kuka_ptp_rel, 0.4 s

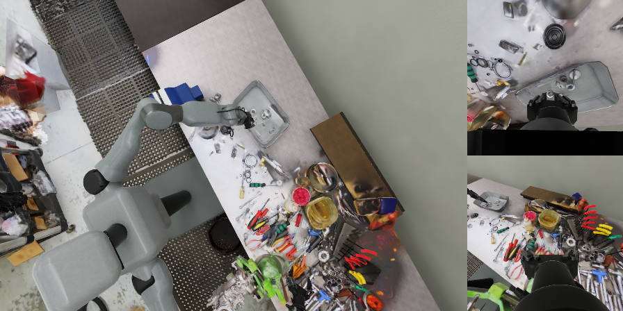R joints -78 -27 22 68 81 -23 -54, 538 -578 260, 51 26 -82, 48 -88 2, 89. L joints 134 70 -60 -62 44 -28 -1, 721 189 78, 41 -17 -89, 31 95 -4, 26. Camera 482 -3 1325, 4 6 -100, 88 -47 0

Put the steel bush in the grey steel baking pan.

L: PTP_REL {A1 10.15, A2 3.45, A3 -0.59, A4 12.68, A5 0.76, A6 2.60, A7 -3.88}
L: GRIP(16.9)
